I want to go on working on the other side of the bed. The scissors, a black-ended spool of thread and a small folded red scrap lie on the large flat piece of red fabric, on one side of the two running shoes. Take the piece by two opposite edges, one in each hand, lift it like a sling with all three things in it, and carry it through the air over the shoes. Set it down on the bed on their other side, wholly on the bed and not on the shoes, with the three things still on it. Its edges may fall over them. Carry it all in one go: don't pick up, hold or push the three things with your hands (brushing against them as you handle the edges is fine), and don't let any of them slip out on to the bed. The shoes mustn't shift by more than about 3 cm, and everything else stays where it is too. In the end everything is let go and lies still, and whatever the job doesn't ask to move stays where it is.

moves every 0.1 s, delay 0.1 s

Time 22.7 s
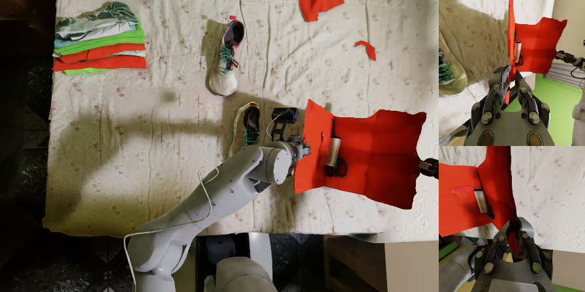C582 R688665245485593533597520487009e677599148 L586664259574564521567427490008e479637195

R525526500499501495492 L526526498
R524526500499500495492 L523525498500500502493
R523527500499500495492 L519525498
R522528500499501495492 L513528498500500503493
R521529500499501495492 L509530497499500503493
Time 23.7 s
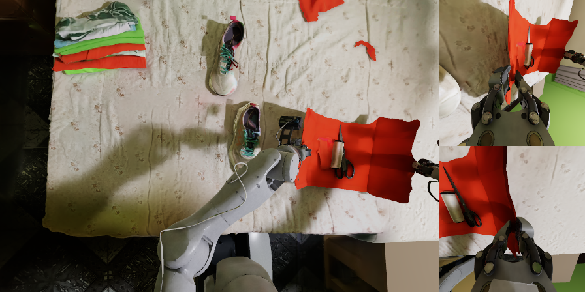C582 R712692244507595530599497487009e673614156 L595691258566571523575434490008e493639193

R514533499499499494492 L490533497500500505493
R513533499500500494492e490522510 L491533496500499505493
R512534499500500494492e488523511 L491533496500499506493
R510536499499500496492 L493533495500500507493
R508534499499500496492 L494530496500500507493
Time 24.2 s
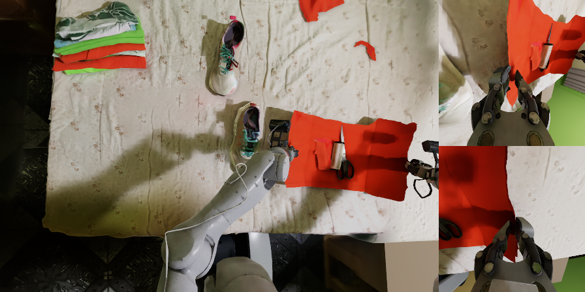C582 R721708243518594529598485489009e669623161 L590707258558578524581443490008e495641191

R503523502 L497520496500500504493
R500519502500500499492 L499516496500500503493
R501519502500500498492 L500516495500500503493
R500519502 L500516494500500504493
R499516502500500499491 L501513494
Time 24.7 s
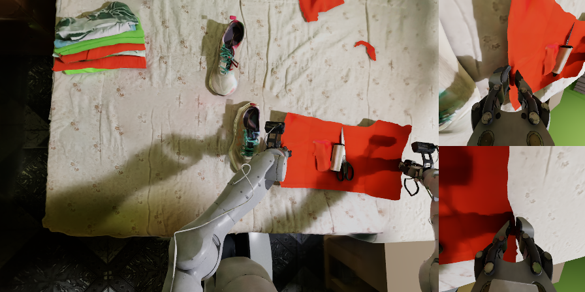C582 R724717242523593528597479489010e665628167 L588716258551582526586449490008e499640190

R498511503 L502509494499500502493
R497509503 L502508495
R498508502500500500491 L503506495499501501493
R498508502 L502506496500501501493
R498508503500500499490 L502505497500500501493
